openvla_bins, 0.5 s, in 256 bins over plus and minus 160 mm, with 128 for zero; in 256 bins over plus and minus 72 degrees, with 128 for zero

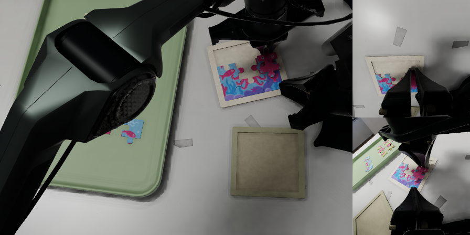R 169 -45 746, -64 -13 76, 70 -51 50, 0. L 140 -113 773, 16 36 92, 97 -24 -7, 7. Camera 709, -14 -36 -92

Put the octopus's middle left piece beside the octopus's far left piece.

128 128 128 128 128 128 0 128 128 127 128 128 128 57
